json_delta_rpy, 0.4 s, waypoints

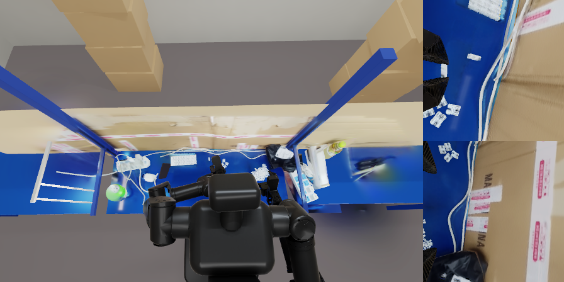R 263 -221 183, 80 13 -59, 15 -99 -1, 95. L 333 33 48, 55 12 -83, 23 -97 1, 19. Camera 15 55 1390, 34 0 -94, -2 -100 -1

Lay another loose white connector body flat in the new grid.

{"left": {"position": {"x": -60.6, "y": 40.8, "z": -2.7}, "rotation": {"roll": 2.9, "pitch": -11.1, "yaw": -43.8}, "grip": 0.14}}
